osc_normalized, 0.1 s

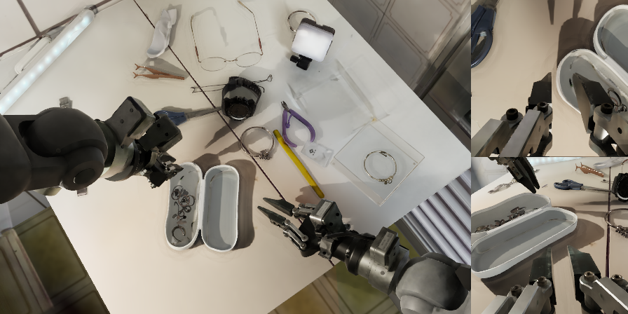R 403 -92 37, 52 78 -35, 83 -56 -2, 17. L 475 68 43, 30 -36 -88, -76 -65 1, 21. Camera 159 -20 841, 38 -2 -92, 1 -100 3

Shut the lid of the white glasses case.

[-0.009, 0.012, -0.003, -0.001, -0.006, 0.022, 0.60, -0.001, -0.003, -0.026, 0.000, 0.000, 0.000, 0.51]
